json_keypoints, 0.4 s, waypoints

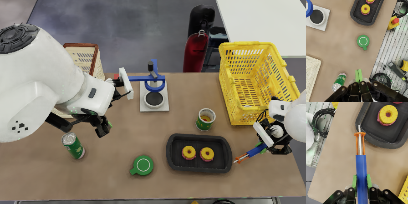R 315 -420 94, -10 22 -97, 91 41 0, 22. L 288 108 319, 11 -23 -97, -89 -45 1, 0. Camera -10 -4 864, 57 -2 -82, -2 -100 2
{"right": {"points": [326.7, -447.0, 210.8, 295.3, -428.8, 94.5, 334.0, -411.5, 94.5]}, "left": {"points": [275.0, 136.0, 434.5, 278.9, 103.5, 318.6, 296.8, 112.5, 318.4]}}

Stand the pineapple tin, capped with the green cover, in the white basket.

{"right": {"points": [307.4, -538.5, 151.8, 287.5, -501.5, 39.0, 306.8, -496.2, 39.1]}, "left": {"points": [275.1, 136.7, 433.8, 279.4, 104.9, 317.7, 297.5, 114.1, 317.7]}}
